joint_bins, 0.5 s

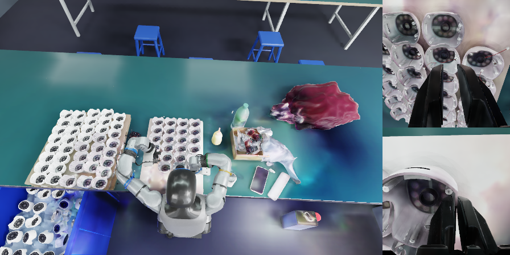R joints -101 -34 89 -15 -90 -71 3, 221 -47 32, 9 -2 -100, -100 1 -9, 4. L joints -102 75 -88 23 -24 -77 -88, 262 168 159, -1 -24 -97, 0 97 -24, 14. Camera -192 -15 1181, 54 0 -84, 3 -100 3

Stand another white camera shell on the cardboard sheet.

132 131 131 135 119 131 123 0 128 128 128 128 128 128 128 41
